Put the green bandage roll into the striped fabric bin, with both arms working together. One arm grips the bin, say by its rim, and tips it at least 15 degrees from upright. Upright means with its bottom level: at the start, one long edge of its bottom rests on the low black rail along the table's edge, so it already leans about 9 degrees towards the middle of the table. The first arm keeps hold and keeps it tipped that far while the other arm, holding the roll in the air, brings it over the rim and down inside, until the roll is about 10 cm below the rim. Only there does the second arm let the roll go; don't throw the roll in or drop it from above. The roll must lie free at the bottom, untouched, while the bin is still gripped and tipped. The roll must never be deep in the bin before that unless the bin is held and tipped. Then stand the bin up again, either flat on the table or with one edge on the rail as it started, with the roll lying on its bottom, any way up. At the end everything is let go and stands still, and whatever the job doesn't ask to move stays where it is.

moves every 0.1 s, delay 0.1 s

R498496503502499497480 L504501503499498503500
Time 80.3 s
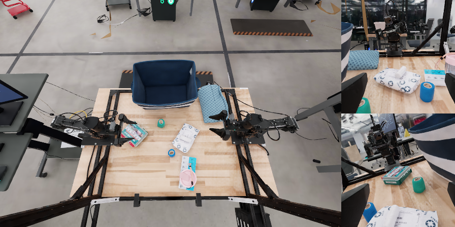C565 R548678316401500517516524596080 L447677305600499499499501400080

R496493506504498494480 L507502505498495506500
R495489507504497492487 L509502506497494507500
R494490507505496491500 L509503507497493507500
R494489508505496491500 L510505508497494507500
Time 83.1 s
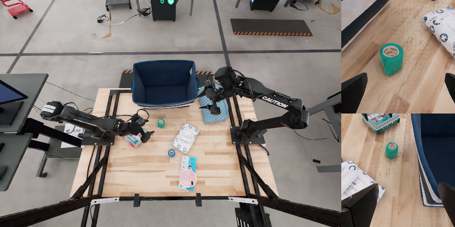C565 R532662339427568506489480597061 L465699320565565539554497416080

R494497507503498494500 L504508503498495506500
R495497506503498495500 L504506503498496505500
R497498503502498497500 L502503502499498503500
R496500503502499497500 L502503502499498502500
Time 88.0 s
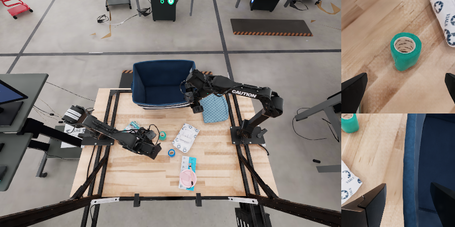C565 R516678347445583510472471592044 L472708302541580544569504427080

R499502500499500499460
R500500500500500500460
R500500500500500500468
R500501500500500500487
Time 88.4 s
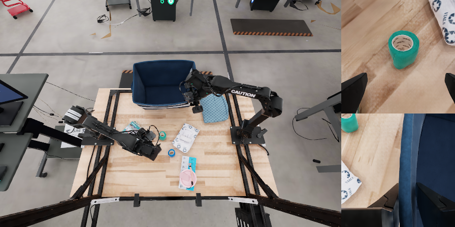C565 R516678348446583510472471592014 L471708301541580544569504427080

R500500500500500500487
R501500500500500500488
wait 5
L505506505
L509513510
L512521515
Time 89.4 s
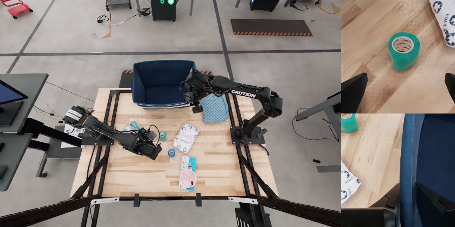C565 R516678348445583510472471592013 L473709303541580544569504428080

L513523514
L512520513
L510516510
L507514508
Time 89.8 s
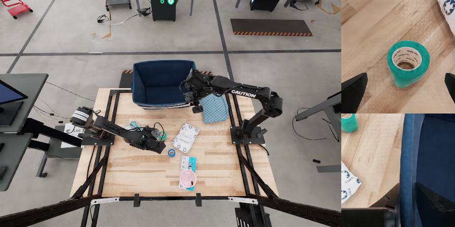C565 R516678348445583510472471592013 L477717308541580544569504428080

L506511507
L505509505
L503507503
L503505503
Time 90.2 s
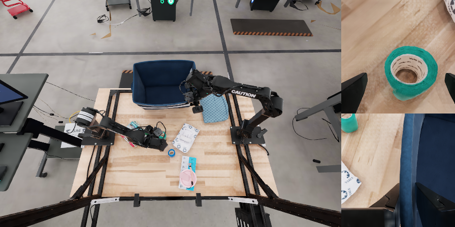C565 R516678348445583510472471592013 L480721310541580544569504428080

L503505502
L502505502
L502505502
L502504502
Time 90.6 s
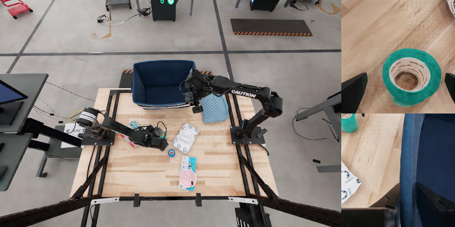C565 R516678348445583510472471592013 L481723311541580544569504428080

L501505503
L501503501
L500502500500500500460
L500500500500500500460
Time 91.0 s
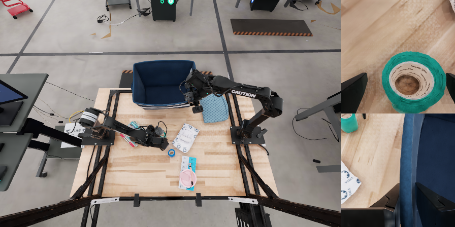C565 R516678348445583510472471592013 L481724312541580544569504428074

L499500500500500501460
L500500500500500500460
L500501500500500500460
L500501500500500500460
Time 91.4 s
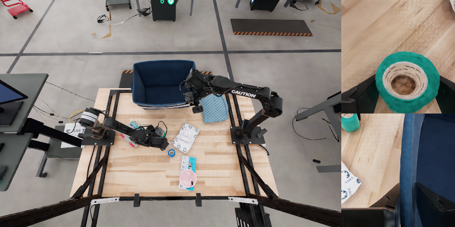C565 R516678348445583510472471592013 L481724312541580544569504428050

hold
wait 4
R500502495502500500490 L500495499
R501503492505500500490 L500492499
R501504489506500500490 L499488499
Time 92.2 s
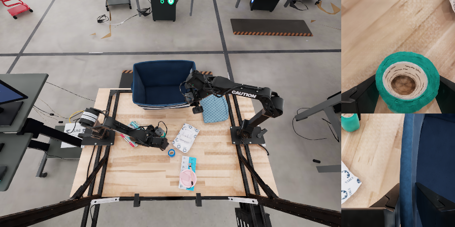C565 R516679347445583511472469591013 L481724312541580544569504428050

R501505489506500500490 L500485498
R500505490506500501490 L501486498
R500504491505500501490 L500487498
R500504493504500500490 L500488498
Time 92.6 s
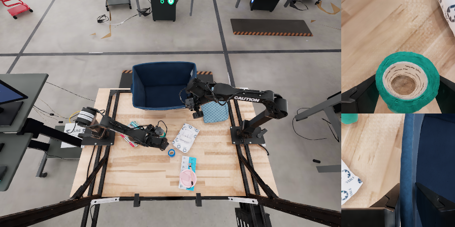C565 R516680342445581518472462588013 L481719311541580544569504428050

R500504494504500500490 L501489498
R501503494504500500490 L500490498
R501503495503500500490 L500490498
R501503496 L501492498
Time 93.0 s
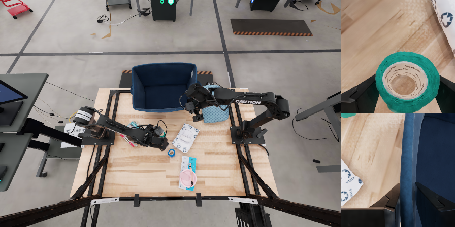C565 R516682340444580522472457586012 L481715310541580544569505428050

R500503496502500500490 L501493498
R500503496503500500490 L500493498
R500503496503500500490 L500493498
R500502496 L500494498
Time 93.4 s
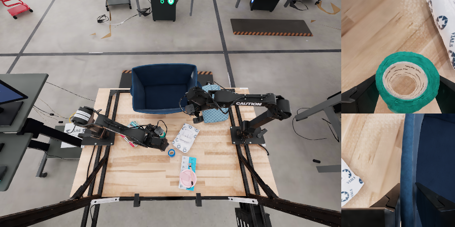C565 R516683338444579525472454584012 L481712309541580544569505428050

R500502496502500500490 L500495498
R500502497503500500490 L501495498
R501503496 L501494498
R501502497502500500490 L500495499
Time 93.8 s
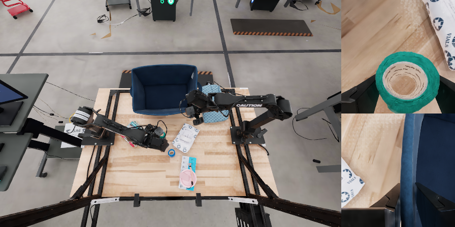C565 R516683337444578527472451583012 L482711308541580544569505428050

R500502497502500500490 L500495499
R500503496503500500490 L500495498
R500502496 L501494498
R500503496503500500490 L501495498
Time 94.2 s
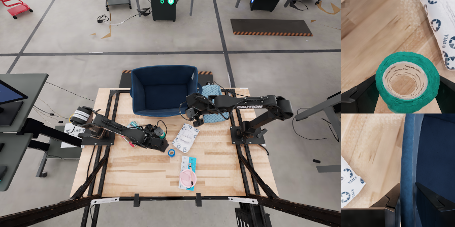C565 R517684335444577530472449581012 L482709308541580544569505428050

R500502496 L500495498
R500502498 L500497499
hold
hold
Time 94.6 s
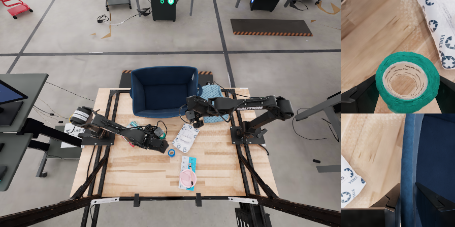C565 R517685334444577532472447580012 L482708307541580544569505428050

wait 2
L500488499499501501490
L500476497499502501490
L500460497498504502490
L500451499498504503490
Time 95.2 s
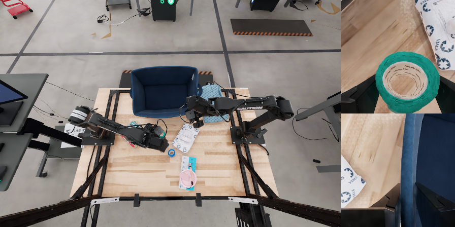C565 R517685334444577532472447580012 L482701306540581542568504427050

L500444504497505503490
L499444509497505504490
L499447517497505504490
L499448523498505504490
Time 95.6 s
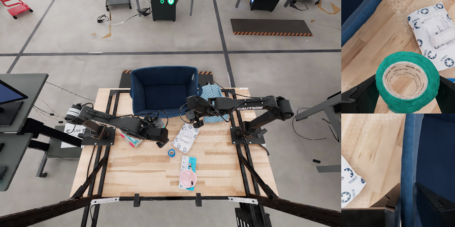C565 R517685334444577532472447580012 L482680308539585536563504422050

L499455532497505504490
L499460539497505504490
L499476540497504503490
L499487537498504502490
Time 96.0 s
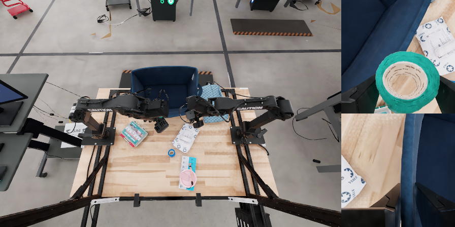C565 R517685334444577532472447580012 L482662322537588530558504418050

L499493535498504503490
L500495522
L499502522
L500508528
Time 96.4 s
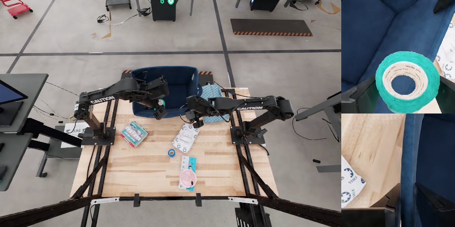C565 R517685334444577532472447580012 L482659334536590526554503416050

L499510537
L500505522
L500511520
L500517524
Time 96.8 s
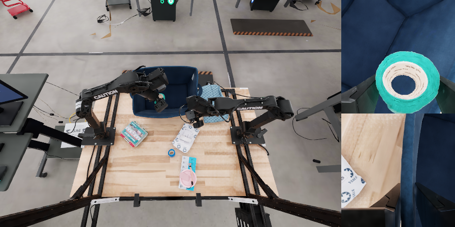C565 R517685334444577532472447580012 L482662345536590526554503416050

L499521532
L499513519
L499516517
L500523520
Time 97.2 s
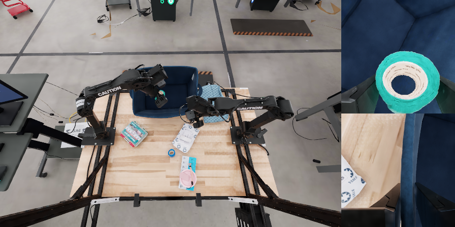C565 R517685334444577532472447580012 L481669355536590526554503416050

L499528526
L500518516
L499518513
L500521512
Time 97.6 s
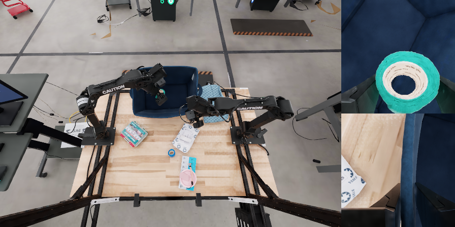C565 R517685334444577532472447580012 L481678363536590526554502416050

L499522514
L499519511
L500513508
L500510506
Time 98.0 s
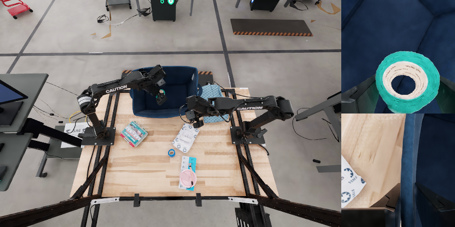C565 R517685334444577532472447580012 L481685367536590526554502416050

L500509505
L500509504
L500507503
L499506502
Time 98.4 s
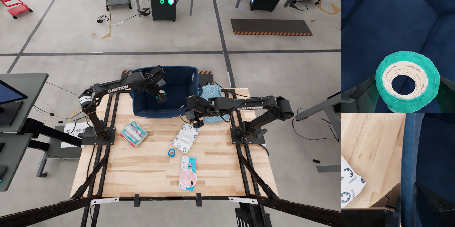C565 R517685334444577532472447580012 L480689369536590526554502416050

L500505502
L500505502
L500506502
L500506502
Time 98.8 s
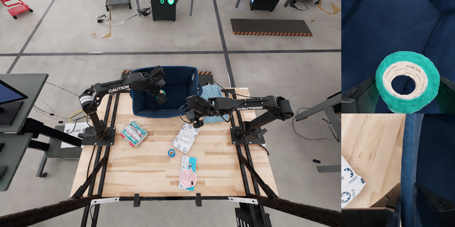C565 R517685334444577532472447580012 L480690370536590526554502416050

L500503501
hold
hold
hold
L500501500500500500531
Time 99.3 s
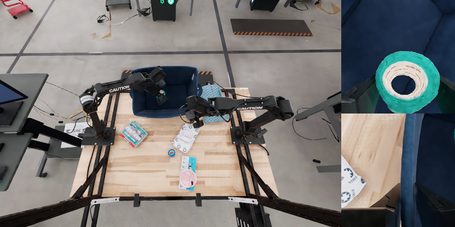C565 R517685334444577532472447580012 L480691371536590526554502416050

L500500500500500500531
L500500500500500500527
L500500500500500500508
hold
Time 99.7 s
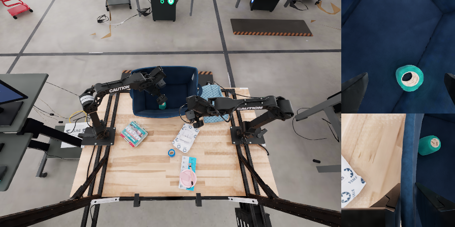C565 R517685334444577532472447580012 L480691371536590525554502416079

hold
hold
L500491495501501499500
L500481490501502498500
L500464482502504496500
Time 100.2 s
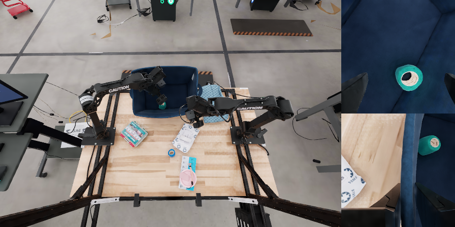C565 R517685334444577532472447580012 L480690370537589526554502416079

L500455477503505495500
L498449474503506494500
L496449473503506494500
L493450473503506494500
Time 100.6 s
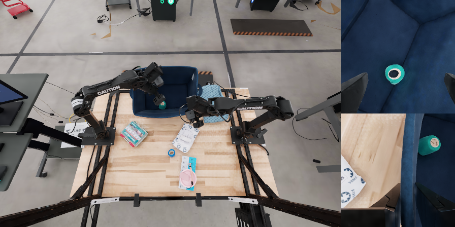C565 R517685334444577532472447580012 L480672361545586526548502412079

L492451472503506494500
L492462478502504495500
L492472483502503497500
L495486492
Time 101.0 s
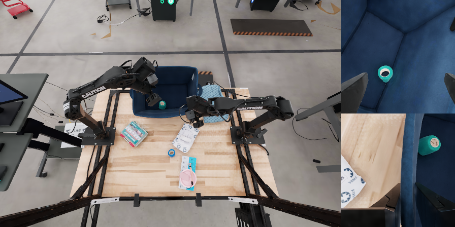C565 R517685334444577532472447580012 L478654351553581525541502409079

L499495498
hold
hold
hold
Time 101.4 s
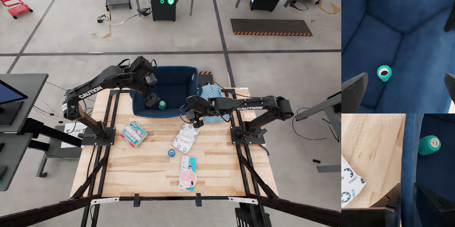C565 R517685334444577532472447580012 L477652350554581525540502409079

hold
R500498503498500500490
R500495507496500500490
R499493510494500500490
R499493511494500500490
R499494509494500500490
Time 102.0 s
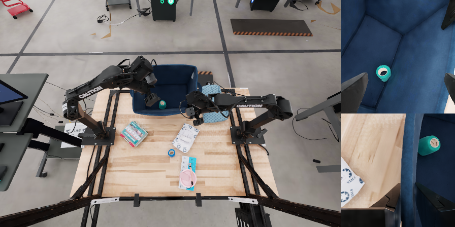C565 R516683337444578527472451583012 L477652350554580525540502409079

R499496508495500499490
R499496508495500499490
R500496507496500500490
R500497506496500500490
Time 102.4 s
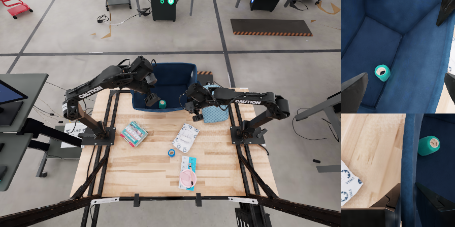C565 R516681341444580521472458586012 L477652350554581525540502409079

R500498505497500500490
R499498505497500500490
R499498504497500499490
R500498505
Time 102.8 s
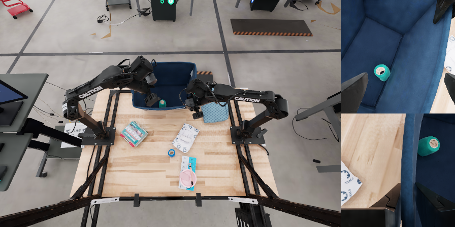C565 R516680343444581518473462588012 L477652350554581525540502409079

R500499504498500500490
R500499504497500500490
R500499505497500499490
R500498504
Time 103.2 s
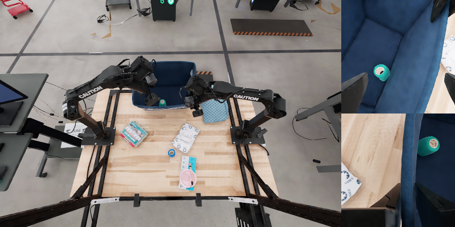C565 R516679345445582515473465590012 L477652350554581525540502409079

R500499504498500500490
R500499504497500500490
R500500504497500499490
R500499504498500499490
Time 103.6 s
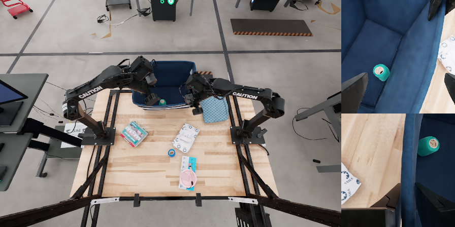C565 R515678346445582512473468591012 L477652350554581525540502409079

R500500504498500500490
R500500502
hold
hold
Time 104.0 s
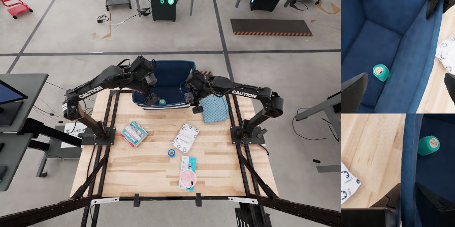C565 R516678347445583511472470591012 L477652350554581525540502409079

hold
R500501500500500499533
R500501500500500499533
R499499500500500500526
R499497500500500501508
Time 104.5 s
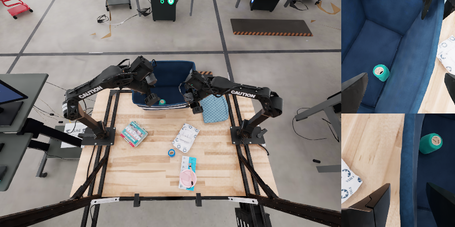C565 R516679347446584510472471592039 L477652350554581525540502409079

hold
hold
hold
R503494500500500500526
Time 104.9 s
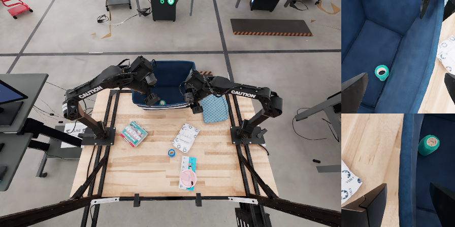C565 R516679347446583510472471592043 L477652350554581525540502409079

R507490499500500500526
R508487498500500500517
R505493499
R505492499
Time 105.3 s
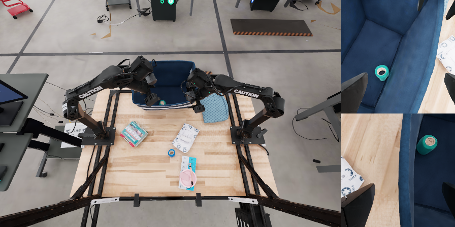C565 R518675347446583510473471592069 L477652350554581525540502409079

R507491499
R508487498
R508487498
R508488498
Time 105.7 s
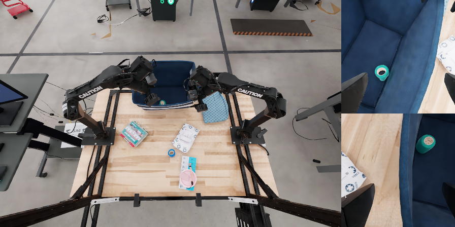C565 R520671346446583510473471592069 L477652350554581525540502409079

R507489499
R506489499
R507488498
R508487498
